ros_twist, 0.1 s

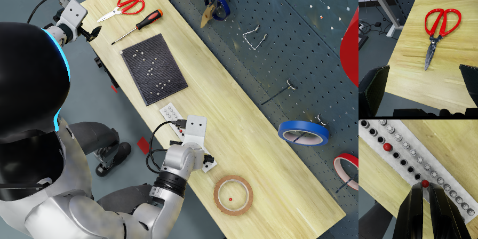R 261 -74 33, 23 25 -94, 75 -66 1, 7. L 201 406 78, 72 46 -52, 35 -89 -31, 82. Camera 144 -193 873, 15 23 -96, 85 -53 0

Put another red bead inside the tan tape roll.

right_twist: {linear: {x: 0.001, y: 0.002, z: 0.015}, angular: {x: 0.00, y: 0.00, z: 0.00}}
right_gripper: {position: 0.003}
left_twist: {linear: {x: 0.000, y: 0.000, z: 0.000}, angular: {x: 0.00, y: 0.00, z: 0.00}}
left_gripper: {position: 0.082}
